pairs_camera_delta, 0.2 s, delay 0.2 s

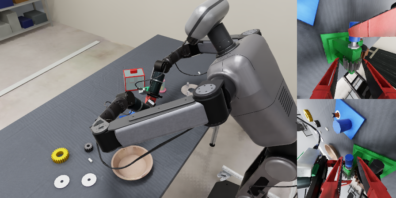R 2 47 1243, -32 95 0, 60 20 78, 34. L 32 85 1195, 57 35 74, 57 -82 -5, 51. Camera 906, 0 -78 -63

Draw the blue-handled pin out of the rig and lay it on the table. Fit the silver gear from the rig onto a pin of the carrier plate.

R: position x=-3 y=+5 z=-2 rotation rx=-0.2 ry=+0.0 rz=-0.1 grip=-4 | L: position x=+4 y=+1 z=+4 rotation rx=+0.0 ry=+0.1 rz=-0.1 grip=-4
